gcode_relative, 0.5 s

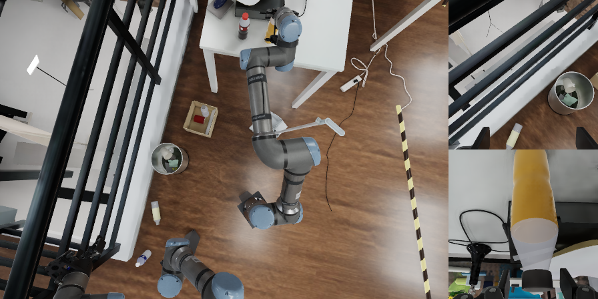R 749 -887 949, 59 -48 -65, 63 77 0, 54. L 374 338 976, 49 0 -87, 0 -100 0, 88. Camera 302 -260 1837, 8 -6 -99, -58 -82 0

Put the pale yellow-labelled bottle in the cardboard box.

T1 G91 G1 X-31.8 Y26.5 Z44.3 A0.2 B0.1 C0.0 S87.6
